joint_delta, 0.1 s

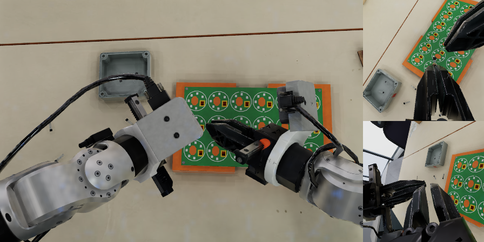R joints -30 -25 4 -12 84 60 -10, 309 -6 117, 51 79 -35, 46 -59 -66, 8. L joints -74 64 -66 -23 -77 44 8, 312 34 109, 49 -53 -69, -84 -51 -20, 2. Camera 163 -12 690, 26 9 -96, 1 -100 -8

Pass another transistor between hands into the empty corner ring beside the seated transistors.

R498505510520469479563501 L497500502498501500501498
